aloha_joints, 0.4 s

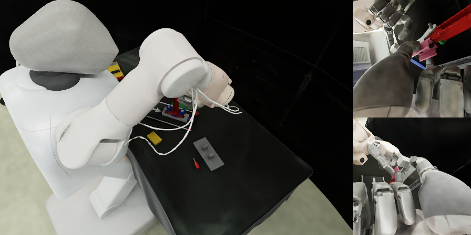R joints 142 -12 -85 99 73 39 -27, 397 -44 284, -28 96 -1, 6 3 100, 34, tips -47 -75 200, -44 -117 198, -22 -78 97, -3 -80 91, 16 -85 80. L joints 3 -26 50 113 -100 -43 -5, 405 17 216, 57 -82 1, 82 57 0, 25, tips -43 80 195, -42 115 196, -25 78 97, -3 80 93, 15 86 83. Camera -18 -594 950, 36 49 -79, 80 -61 -1
[0.052, -0.450, 0.865, 1.968, -1.737, -0.750, -0.086, 0.26, -0.043, 0.080, 0.195, -0.042, 0.115, 0.196, -0.025, 0.078, 0.097, -0.003, 0.080, 0.093, 0.015, 0.086, 0.083, 2.474, -0.210, -1.484, 1.734, 1.269, 0.685, -0.469, 0.36, -0.047, -0.075, 0.200, -0.044, -0.117, 0.198, -0.022, -0.078, 0.097, -0.003, -0.080, 0.091, 0.016, -0.085, 0.080]

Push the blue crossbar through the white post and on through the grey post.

[0.052, -0.453, 0.865, 1.974, -1.745, -0.747, -0.103, 0.42, -0.043, 0.079, 0.195, -0.042, 0.115, 0.196, -0.025, 0.078, 0.097, -0.003, 0.080, 0.093, 0.015, 0.086, 0.083, 2.473, -0.210, -1.484, 1.733, 1.269, 0.687, -0.471, 0.38, -0.047, -0.075, 0.200, -0.044, -0.117, 0.198, -0.022, -0.078, 0.097, -0.003, -0.080, 0.091, 0.016, -0.085, 0.080]
